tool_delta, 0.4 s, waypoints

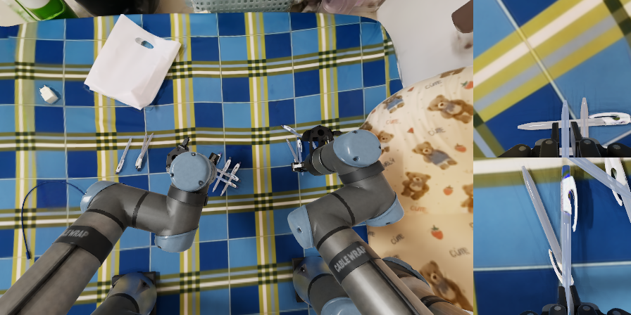R 256 677 28, 1 100 -10, 100 0 7, 7. L -77 673 12, 0 100 0, 46 0 89, 15. Camera 718, 3 99 10, 100 -3 0

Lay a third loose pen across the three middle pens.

R490394461504503552493 L611452440500500546507
